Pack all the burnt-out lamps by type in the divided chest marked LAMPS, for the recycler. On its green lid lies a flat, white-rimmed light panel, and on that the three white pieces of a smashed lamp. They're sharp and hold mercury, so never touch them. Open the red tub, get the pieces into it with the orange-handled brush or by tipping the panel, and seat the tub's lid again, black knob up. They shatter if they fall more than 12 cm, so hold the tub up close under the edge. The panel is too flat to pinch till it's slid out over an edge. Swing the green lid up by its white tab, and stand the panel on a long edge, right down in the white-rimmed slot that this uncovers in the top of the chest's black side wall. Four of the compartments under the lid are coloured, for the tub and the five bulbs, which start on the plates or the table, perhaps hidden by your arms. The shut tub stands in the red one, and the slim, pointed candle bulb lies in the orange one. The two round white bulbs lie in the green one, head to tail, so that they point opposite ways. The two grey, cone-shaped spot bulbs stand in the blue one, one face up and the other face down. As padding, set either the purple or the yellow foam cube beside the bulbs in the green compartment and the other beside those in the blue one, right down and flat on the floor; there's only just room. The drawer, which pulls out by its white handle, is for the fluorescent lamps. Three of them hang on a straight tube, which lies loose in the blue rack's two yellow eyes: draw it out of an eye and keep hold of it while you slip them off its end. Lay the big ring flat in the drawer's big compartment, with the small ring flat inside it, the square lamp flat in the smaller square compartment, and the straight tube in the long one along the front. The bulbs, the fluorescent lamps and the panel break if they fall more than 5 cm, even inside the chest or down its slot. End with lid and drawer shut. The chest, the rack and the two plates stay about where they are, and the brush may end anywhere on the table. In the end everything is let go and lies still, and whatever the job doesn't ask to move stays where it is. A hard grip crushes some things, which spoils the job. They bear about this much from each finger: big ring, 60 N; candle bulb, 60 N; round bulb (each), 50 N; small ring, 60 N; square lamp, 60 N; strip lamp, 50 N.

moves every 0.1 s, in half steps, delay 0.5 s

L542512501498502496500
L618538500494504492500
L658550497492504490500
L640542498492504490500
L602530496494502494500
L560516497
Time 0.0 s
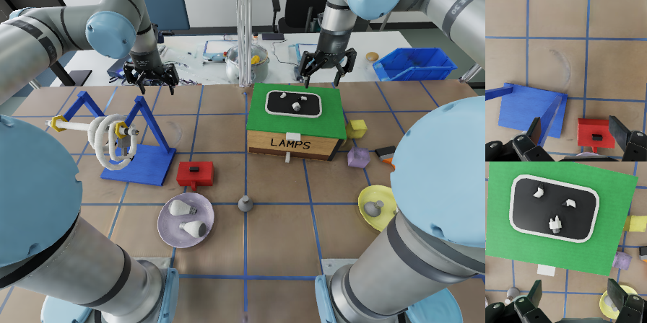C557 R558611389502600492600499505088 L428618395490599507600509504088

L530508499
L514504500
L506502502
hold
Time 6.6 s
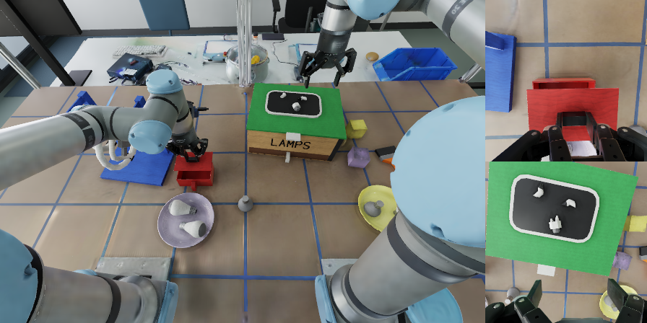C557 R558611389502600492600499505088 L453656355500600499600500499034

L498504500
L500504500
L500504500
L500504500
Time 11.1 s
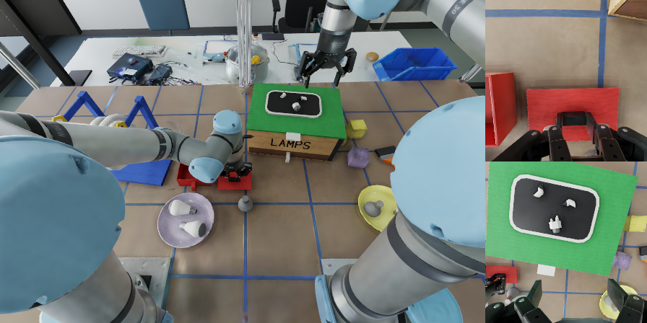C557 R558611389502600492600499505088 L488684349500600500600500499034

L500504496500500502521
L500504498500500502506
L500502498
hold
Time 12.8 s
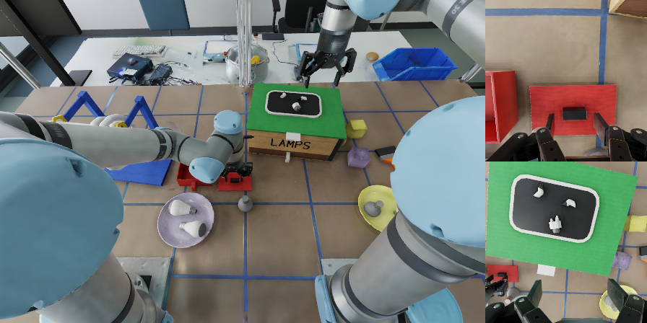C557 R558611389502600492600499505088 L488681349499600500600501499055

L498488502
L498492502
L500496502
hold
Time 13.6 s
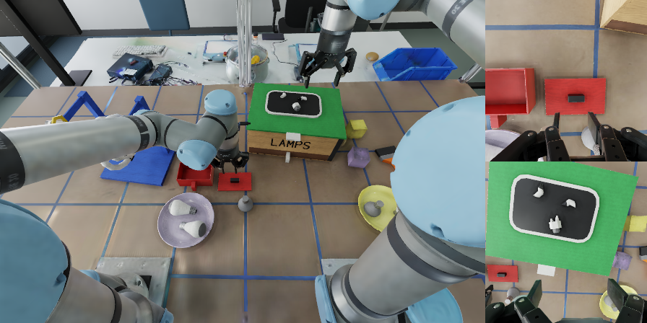C557 R558611389502600492600499505088 L485666348500600500600500499040

L420502497
L352504487
L295510468
L279514452
L309516449
L365514458
L419512469
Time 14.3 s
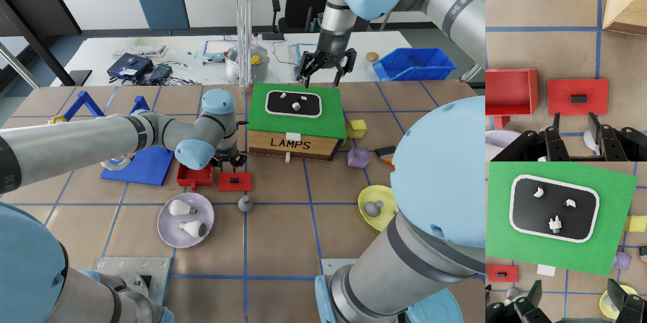C557 R558611389502600492600499505088 L482666349500600500600500499040

L458508483
L480504490
L492504494
L496502496
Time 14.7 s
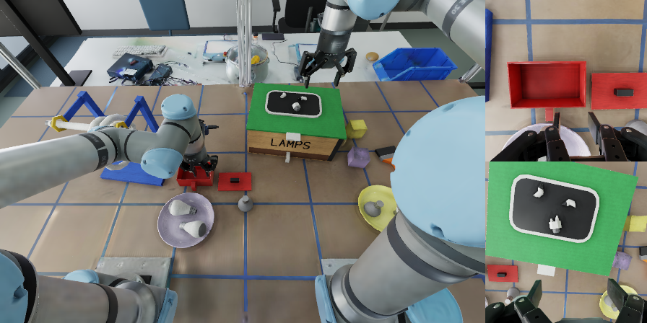C557 R558611389502600492600499505088 L457666345500600500600500499040

hold
hold
hold
hold
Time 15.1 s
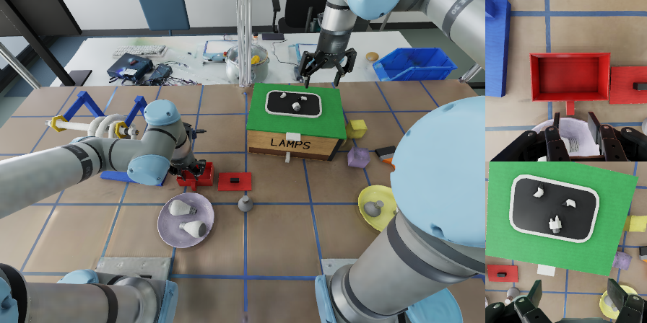C557 R558611389502600492600499505088 L450667342500600500600500499040

hold
R498506516
R491524556502506500500
R480552614504512500500
R467586673508520500500
R456624719510524500500
R463606681508520500500
R455628691510522502500
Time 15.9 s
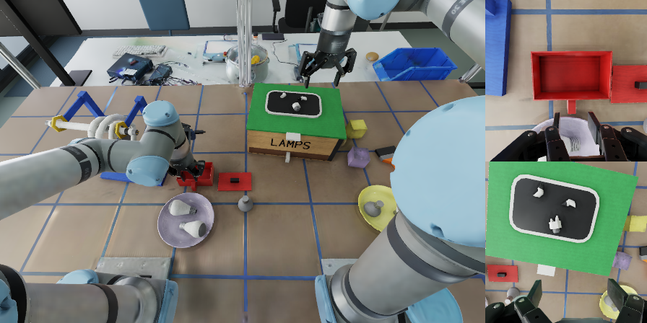C557 R558611389502600492600499505088 L449668342500600500600500499040

R453642683510522502500
R451646673508522502500
R458628643508520502500
R470592597504514502500
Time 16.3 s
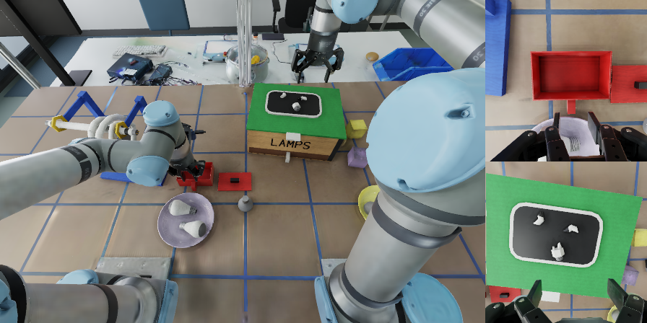C557 R556618404501600494600499499088 L450668342500600500600500499040

R481558558504508500500
R491532530
R494516516
R498508508
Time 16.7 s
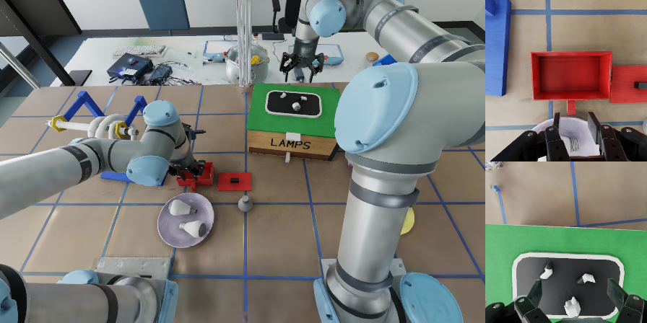C557 R550636429500600498599499489088 L450668342500600500600500499040

R498504504
hold
hold
hold
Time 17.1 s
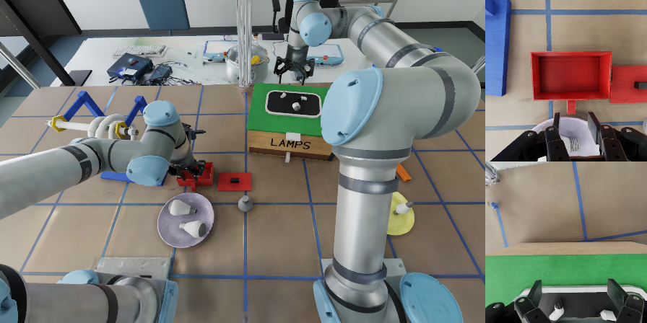C557 R547645438500600500599500484088 L450668342500600500600500499040

hold
R502510498
R502524498
R502538498
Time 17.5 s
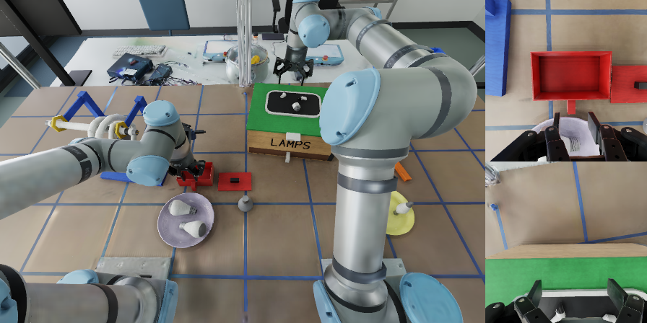C557 R547646439500600500599500484088 L450668342500600500600500499040

R502546498
R500544498
R500534496
R500524494
R500516492
R500512492
R500508490
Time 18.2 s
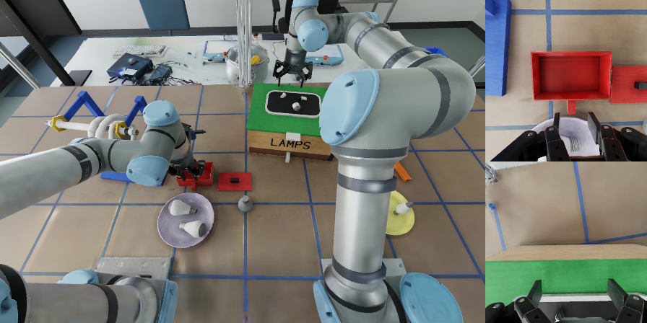C557 R547649439500600500599500484088 L450668342500600500600500499040

R500504490
R498504488
R498504486
R498502484
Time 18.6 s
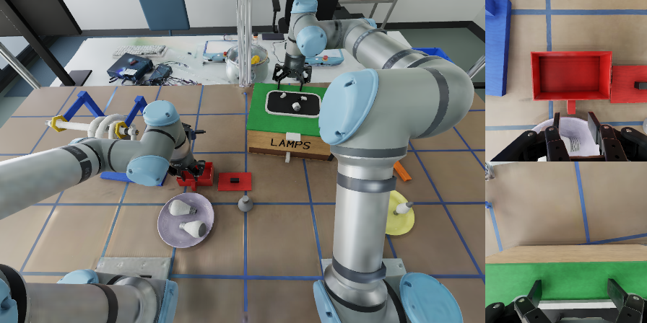C557 R547652439500600500599500484088 L450668342500600500600500499040

R498502480
R498502478
R496502478
R495500470
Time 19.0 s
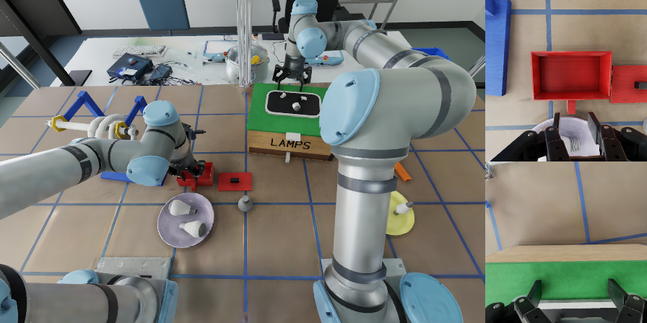C557 R547653438501600501599500484088 L450668342500600500600500499040

R493500462
R493500466
R493500462
R491500454
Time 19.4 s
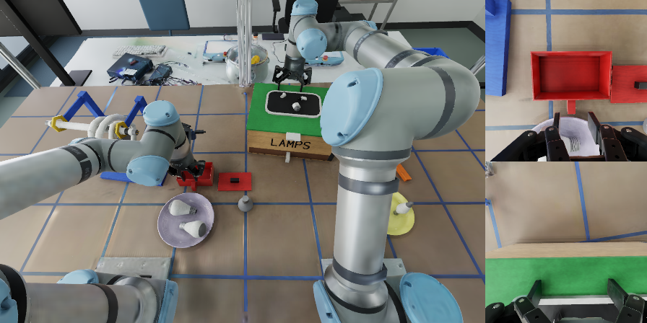C557 R547653436501600501599500484088 L450668342500600500600500499040

R493500456
R491500452
R493500454
R493502462
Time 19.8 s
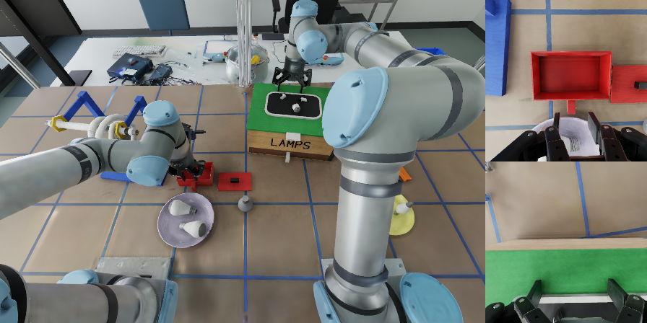C557 R546653434501600500599500484088 L450668342500600500600500499040

R493502460
R493502458
R493502464
R493502462
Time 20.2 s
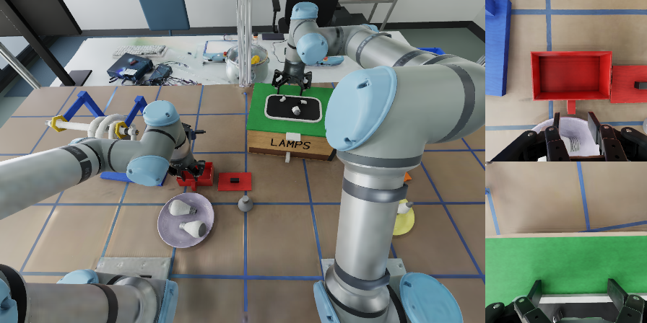C557 R545653429501600500599500484088 L450668342500600500600500499040

R493502458
R495502464
R493502460
R493502458
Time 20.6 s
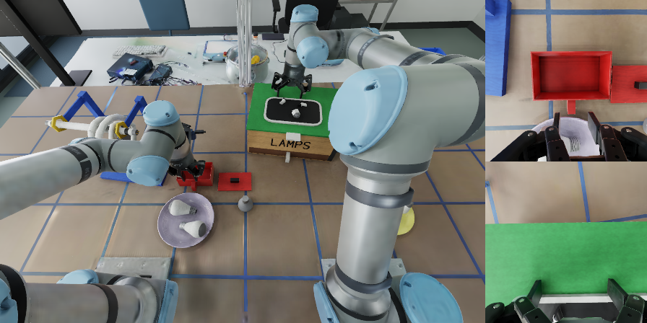C557 R545653425501600501599500484088 L450668342500600500600500499040

R493502464
R493502456
R493502452
R493502462
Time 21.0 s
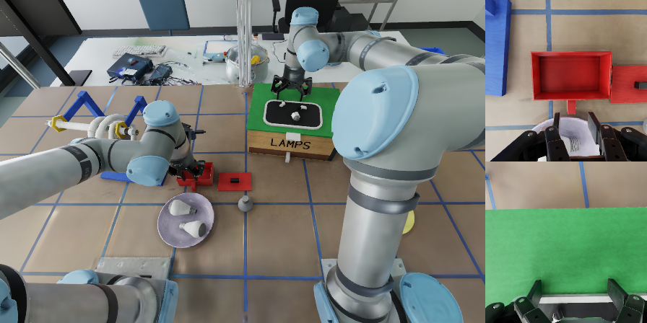C557 R544653421501600501599500484088 L450668342500600500600500499040

R493502460
R493502458
R493502462
R493502456
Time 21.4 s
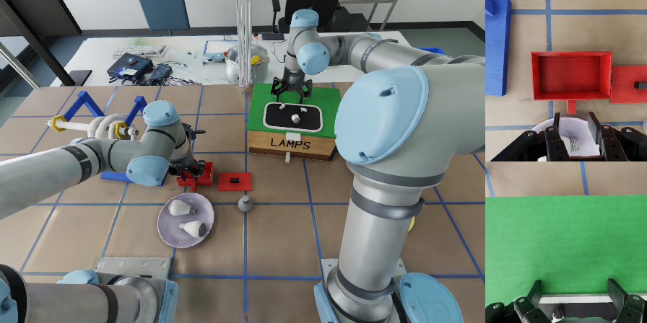C557 R544653417501600501599500484088 L450668342500600500600500499040

R493502458
R495500466
R495502466
R496504474
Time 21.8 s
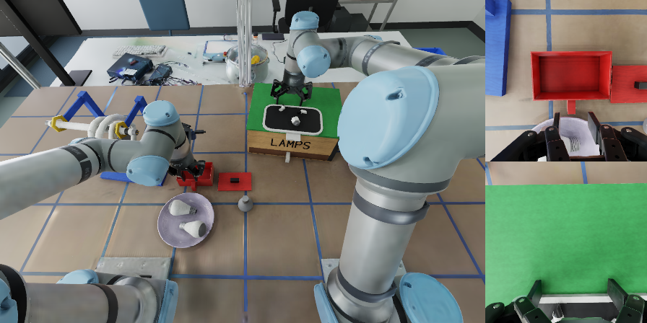C557 R543653414501600501599500484088 L450668342500600500600500499040

R498504482
R500458488
R502412492
R516374476
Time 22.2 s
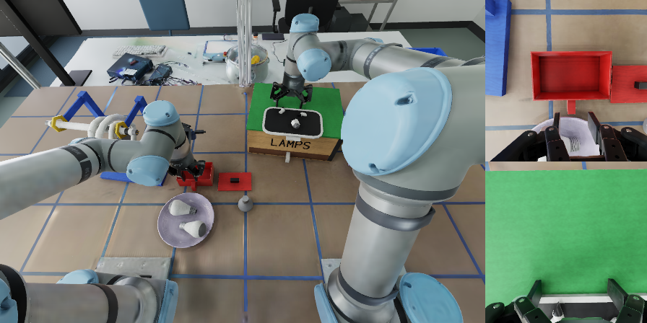C557 R542653410501600501599500484088 L450668342500600500600500499040

R525348460
R539342437
R545342421
R537378435
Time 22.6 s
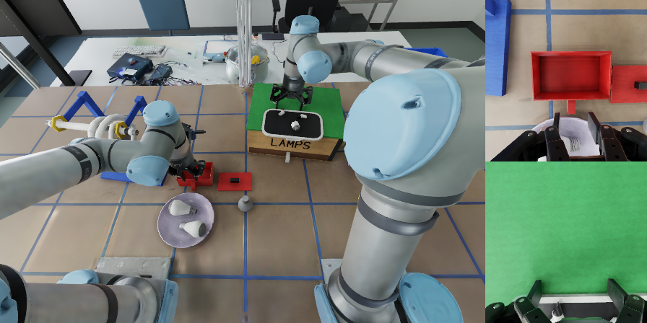C557 R542652408501600500599499484088 L450668342500600500600500499040

R527418454
R516454472
R508480484
R500500500
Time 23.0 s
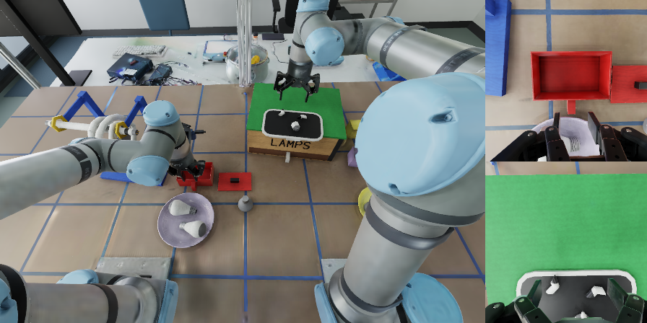C557 R545636404501600500599499484088 L450668342500600500600500499040

R500500500
hold
hold
hold
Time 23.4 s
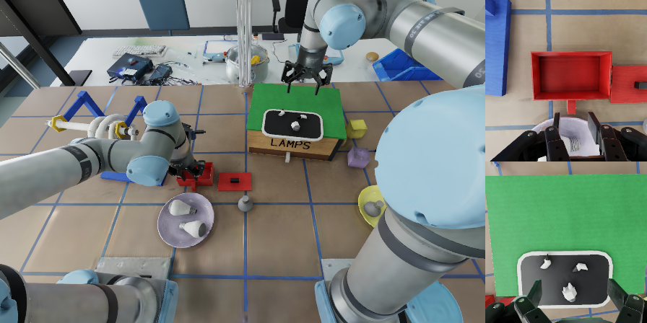C557 R548624398501600500599499484088 L450668342500600500600500499040

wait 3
L502512500
L502524500
L502536498
L502544498
L502542498
L500544498
L500544498
L500548498
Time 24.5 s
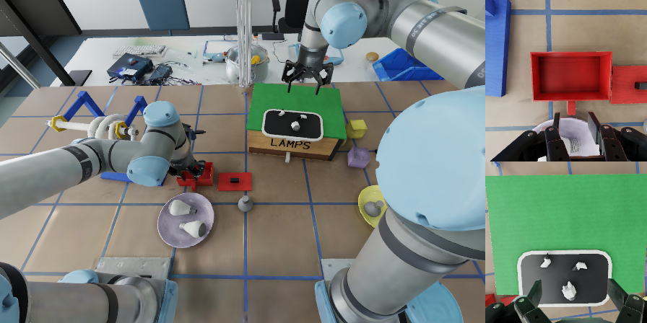C557 R548624398500600500599500484088 L450669342500600500600500499040

L500550498
L500544498
L500538498
L500532498
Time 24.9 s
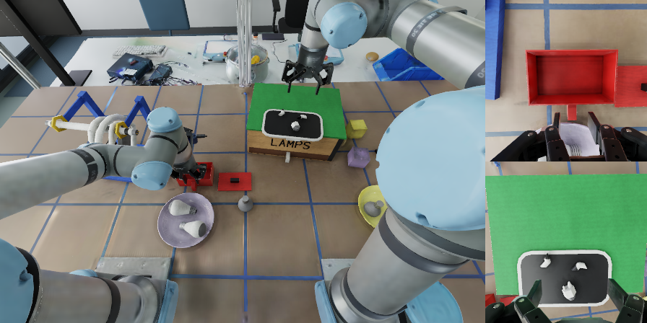C557 R548624398500600500599500484088 L450673342500600500600500499040

L500526498
L500522498
L500516498
L500510500
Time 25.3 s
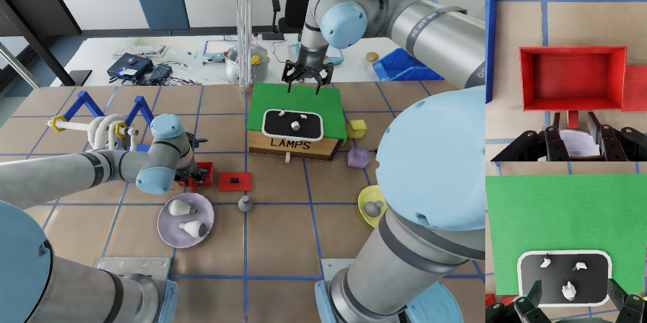C557 R548624398500600500599500484088 L450678342500600500600500499040

L500506500500500500460
L500504500500500500460
L500502498500500500460
hold
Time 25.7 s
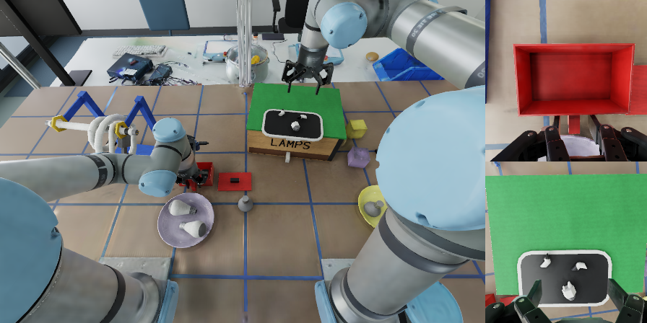C557 R548624398500600500599500484088 L450682342500600500600500499040

L500500498500500500469
L500500500500500500484
L500500500500500500485
L500500500500500500485
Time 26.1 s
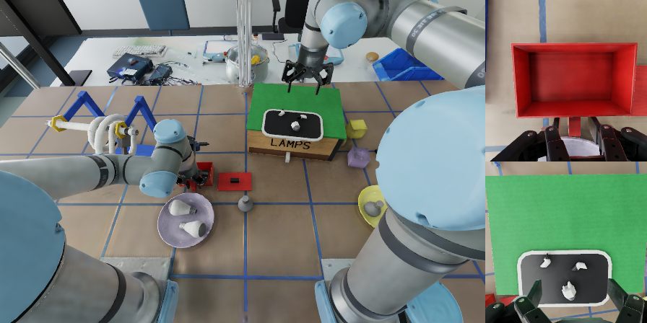C557 R548624398500600500599500484088 L450683342500600500600500499036

L500500500500500500485
hold
hold
hold
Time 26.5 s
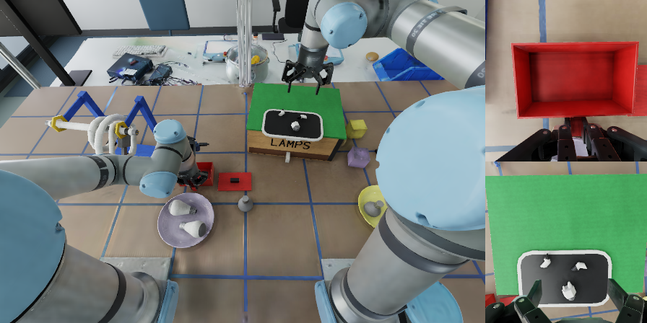C557 R548624398500600500599500484088 L450683342500600500600500499015

hold
L500454500
L500406500
L504374510500516500490
L506356522500532500490
L510362528500548500490
L513370534500558500490
L510404528500546500490
L508434520502532500490
L506462512502518500490
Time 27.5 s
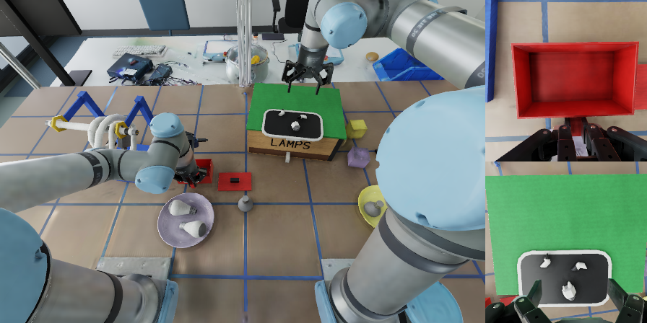C557 R548624398500600500599500484088 L450675342500600500600500497015

L504478506502510500490
L502488504
L502492502
L500494502
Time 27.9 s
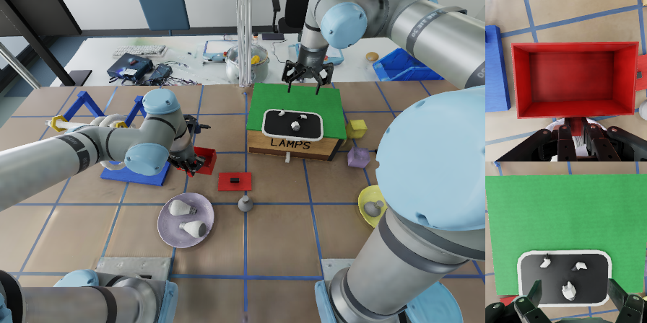C557 R548624398500600500599500484088 L451662345500600499598500479015

hold
hold
hold
hold
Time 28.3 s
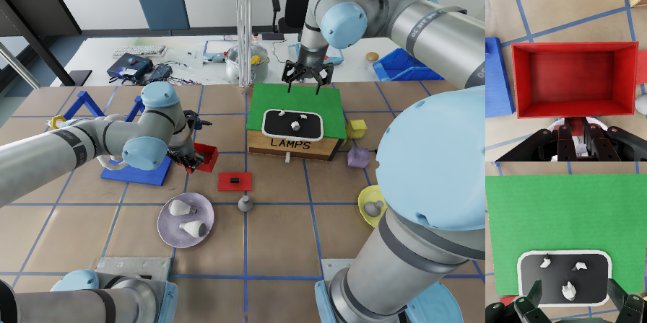C557 R548624398500600500599500484088 L452657346500600500596500472015

hold
L500502504498502500490
L504498512498508500490
L508496528498518500490
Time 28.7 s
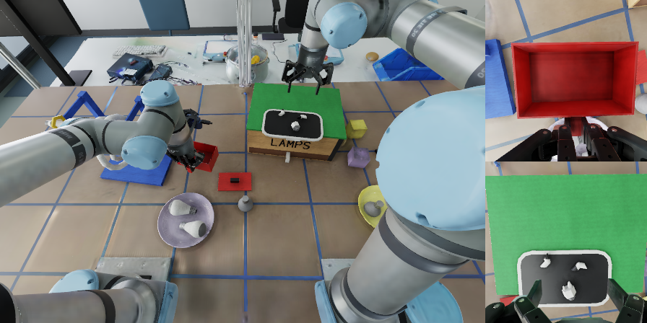C557 R548624398500600500599500484088 L452657346500600500596500471015

L513490544500530500490
L519486564500542500490
L525484582500554500490
L532482597500566500490
L536484609500576500490
L542484621500584500490
L546488627500590500490
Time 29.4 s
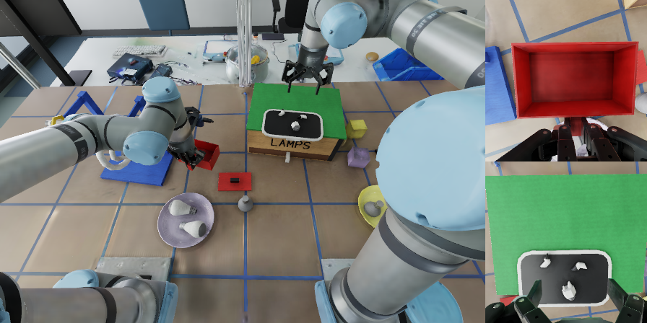C557 R548624398500600500599500484088 L452656349500600500594500465015

L550492633498594500490
L554496635498596500490
L556502633498596500490
L556506629500594500490
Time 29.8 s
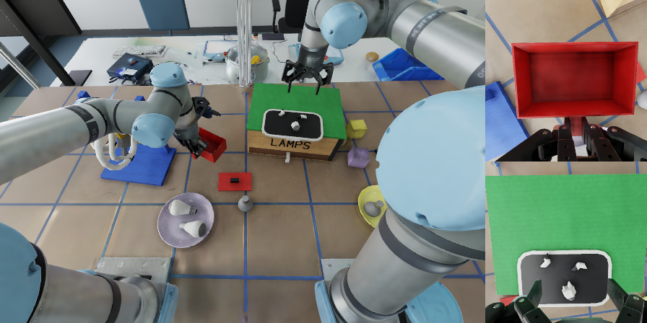C557 R548624398500600500599500484088 L456654360500600500582500442015

L556510623500592500490
L556514615500588500490
L552516605500580500490
L548518591500572500490
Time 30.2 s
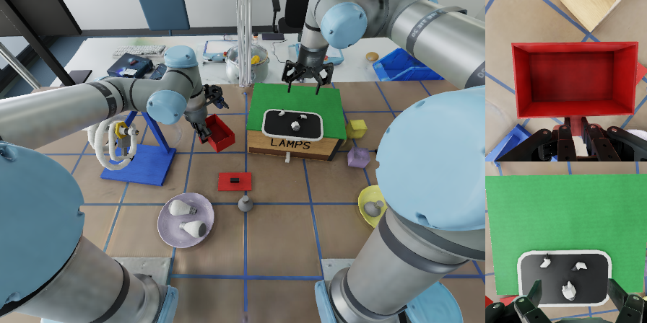C557 R548624398500600500599500484088 L461652376500600500554500416015

L541518577498562500490
L535516561498550500490
L527514544498538500490
L518510528500524500490
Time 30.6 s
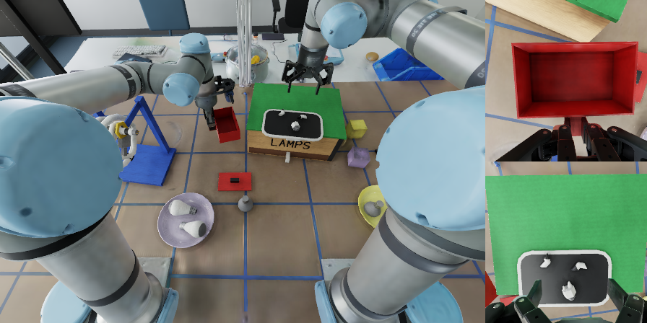C557 R548624398500600500599500484088 L468653391500600500519500402015

L510508516500514500490
L506504508500508500490
L504504504
L502502502
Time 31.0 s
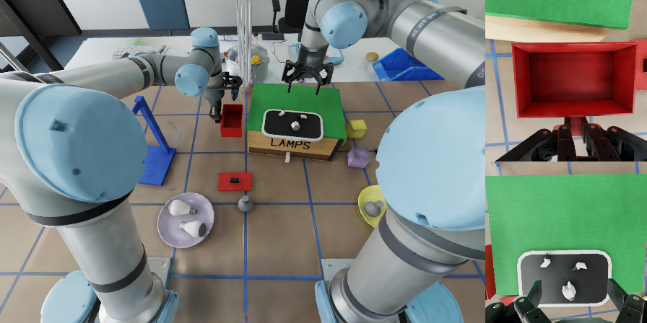C557 R548624398500600500599500484088 L473654400500600500494500400015

hold
hold
hold
hold
